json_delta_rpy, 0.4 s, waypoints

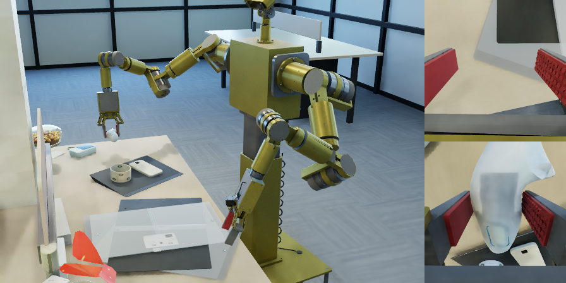R 539 -443 107, 2 17 -99, -99 13 0, 51. L 520 608 118, 37 -14 -92, -40 -92 -2, 78. Base. Camera 1151 1707 872, -44 -83 -34, -88 47 0

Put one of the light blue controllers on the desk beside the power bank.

{"right": {"position": {"x": 7.3, "y": -71.6, "z": -7.0}, "grip": 0.45}, "left": {"position": {"x": 5.4, "y": 111.7, "z": -15.1}, "rotation": {"roll": -0.9, "pitch": -0.2, "yaw": 11.9}, "grip": 0.96}, "base": {"forward": -0.4, "left": 0.2, "turn_left": 0.0}}
